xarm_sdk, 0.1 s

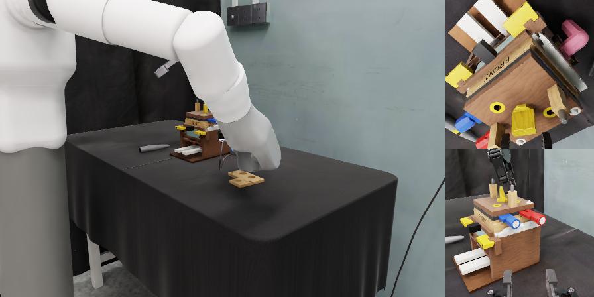R 475 -171 128, 50 87 -2, 87 -50 2, 35. L 563 43 186, 21 -16 -97, 60 80 0, 34. Camera -209 -975 360, 61 75 -26, 77 -63 -1
right.set_servo_cartesian([475.5, -170.9, 127.7, 140.4, -88.5, 99.7])
right.set_gripper_position(423)
left.set_servo_cartesian([563.2, 42.9, 186.4, -179.9, 15.0, 143.5])
left.set_gripper_position(415)

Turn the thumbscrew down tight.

right.set_servo_cartesian([475.2, -170.8, 127.4, 138.9, -88.5, 101.4])
right.set_gripper_position(421)
left.set_servo_cartesian([551.5, 49.6, 184.8, -179.1, 14.6, 168.9])
left.set_gripper_position(417)
